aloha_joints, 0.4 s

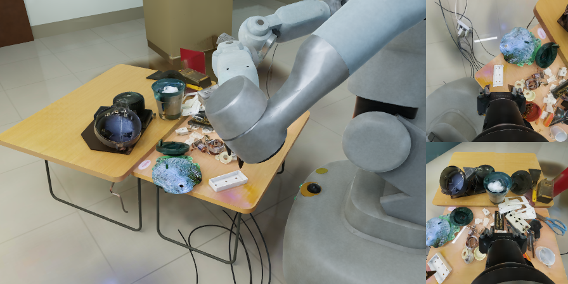R joints -20 53 -36 97 105 -31 67, 512 -129 95, 43 1 -90, 2 -100 0, 40. L joints 13 -51 45 -104 -149 -24 -81, 339 100 79, -4 -5 -100, 78 -62 0, 65. Camera 12 919 743, 36 -74 -57, -90 -44 0
[0.231, -0.886, 0.788, -1.810, -2.601, -0.413, -1.410, 0.63, -0.348, 0.932, -0.624, 1.701, 1.832, -0.534, 1.166, 0.38]

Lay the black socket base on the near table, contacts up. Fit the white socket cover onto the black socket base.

[0.263, -0.896, 0.807, -1.753, -2.590, -0.385, -1.349, 0.62, -0.324, 0.974, -0.684, 1.597, 1.801, -0.486, 1.107, 0.38]
